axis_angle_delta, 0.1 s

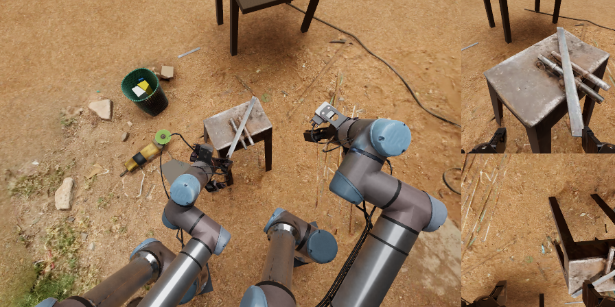R 370 -314 208, 48 -1 -88, -3 100 -2, 88. L 424 29 45, 52 -39 -76, -55 -83 5, 88. Camera 128 50 930, 31 -8 -95, -25 -97 0

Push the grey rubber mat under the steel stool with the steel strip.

left position: -2.2 -2.5 3.1; rotation: 0.02 -0.47 -0.88 9.2; gripper: 8.8
